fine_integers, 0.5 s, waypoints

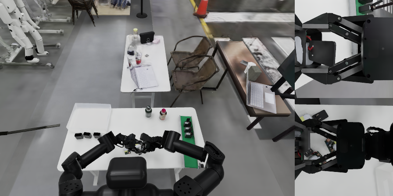R 388 -70 133, 14 59 -79, 97 -24 0, 56. L 390 -62 103, -19 -84 -51, -97 23 0, 55. Camera -62 -56 1307, 62 -4 -78, -3 -100 3
38818,-7031,13299,-20832,-16362,-7019,5560,39013,-6161,10322,13769,-17338,7816,5549

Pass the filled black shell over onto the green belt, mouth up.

38595,-7919,13332,-20819,-16342,-7057,1474,39329,-4698,11161,13768,-17350,7820,7046
